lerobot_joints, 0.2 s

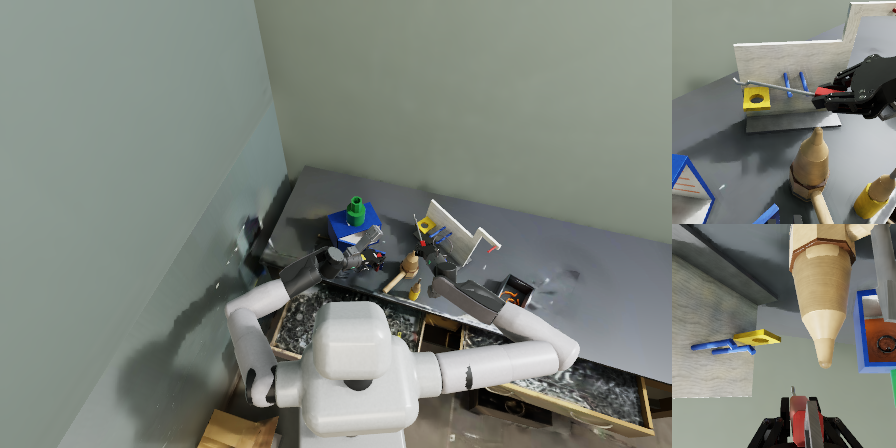R joints 45 83 -58 -126 -77 -21 44, 483 -296 213, 82 1 -58, -1 100 0, 18. L joints -59 24 73 -96 -65 42 4, 468 -141 170, 37 -71 -60, -89 -46 0, 17. Camera -161 42 1340, 56 -2 -83, -6 -100 -2
{"right_j1.pos": 45.3, "right_j2.pos": 83.3, "right_j3.pos": -57.9, "right_j4.pos": -125.8, "right_j5.pos": -76.8, "right_j6.pos": -21.2, "right_j7.pos": 44.3, "right_grip.pos": 26, "left_j1.pos": -58.8, "left_j2.pos": 23.7, "left_j3.pos": 72.6, "left_j4.pos": -96.1, "left_j5.pos": -65.0, "left_j6.pos": 42.3, "left_j7.pos": 4.3, "left_grip.pos": 24}

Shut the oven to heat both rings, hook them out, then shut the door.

{"right_j1.pos": 45.3, "right_j2.pos": 83.3, "right_j3.pos": -57.9, "right_j4.pos": -125.8, "right_j5.pos": -76.8, "right_j6.pos": -21.2, "right_j7.pos": 44.3, "right_grip.pos": 0, "left_j1.pos": -58.8, "left_j2.pos": 26.2, "left_j3.pos": 73.0, "left_j4.pos": -98.3, "left_j5.pos": -64.5, "left_j6.pos": 41.9, "left_j7.pos": 2.4, "left_grip.pos": 0}
